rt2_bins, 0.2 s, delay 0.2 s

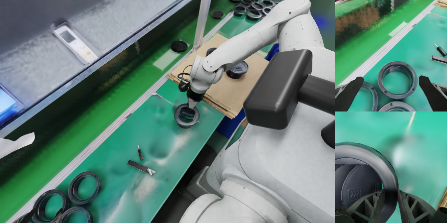R 268 -185 96, 8 3 -100, 32 -95 0, 18. L 368 451 202, 47 -61 -64, -79 -62 0, 82. Camera 109 197 755, 30 -38 -87, -78 -62 0

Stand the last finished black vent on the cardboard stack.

0 113 85 136 127 129 93 255 128 128 128 128 128 128 0
